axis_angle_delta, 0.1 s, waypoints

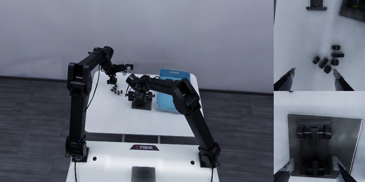R 347 27 35, 19 2 -98, 1 -100 -2, 67. L 464 188 82, 4 -26 -97, -99 -16 0, 61. Camera -169 36 938, 54 1 -84, 4 -100 1

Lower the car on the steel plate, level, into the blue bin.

right position: 1.2 -0.1 0.9; rotation: -0.23 -0.97 -0.07 4.1; gripper: 6.8
left position: 0.0 0.0 0.0; rotation: 0.56 -0.08 0.82 0.8; gripper: 6.0
